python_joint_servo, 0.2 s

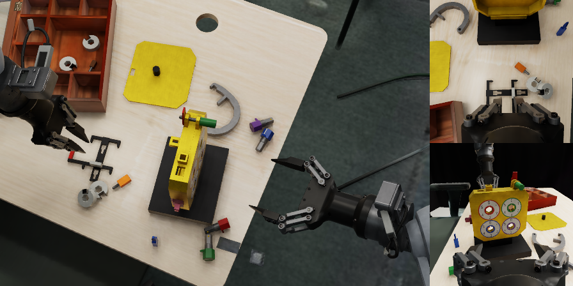R joints -40 61 -6 92 17 -14 -61, 418 81 117, 5 93 -36, 100 -5 0, 90. L joints -25 -4 82 -92 -26 6 56, 374 411 65, 8 -36 -93, -98 -21 0, 21. Camera 108 33 1015, 35 15 -92, 40 -92 0
right.servo_j([-0.706, 1.069, -0.108, 1.598, 0.291, -0.246, -1.073])
right.gripper.move(0.090)
left.servo_j([-0.429, -0.067, 1.428, -1.611, -0.448, 0.113, 0.981])
left.gripper.move(0.021)

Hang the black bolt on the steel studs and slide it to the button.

left.servo_j([-0.424, -0.057, 1.432, -1.616, -0.451, 0.102, 0.980])
